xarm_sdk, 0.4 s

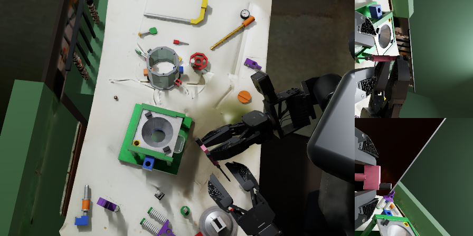R 283 -11 205, 78 63 -6, 35 -50 -79, 42. L 235 32 191, 75 -65 -14, -62 -76 21, 36. Camera 304 198 1105, 8 -29 -96, -97 -26 0
right.set_servo_cartesian([283.0, -11.1, 205.1, -94.1, -37.8, -48.4])
right.set_gripper_position(431)
left.set_servo_cartesian([235.4, 32.1, 190.6, 123.8, -75.4, 16.3])
left.set_gripper_position(368)

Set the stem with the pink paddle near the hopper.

right.set_servo_cartesian([283.1, -11.9, 205.4, -93.9, -37.8, -48.6])
right.set_gripper_position(280)
left.set_servo_cartesian([238.8, 28.4, 189.7, 128.9, -74.9, 11.3])
left.set_gripper_position(362)
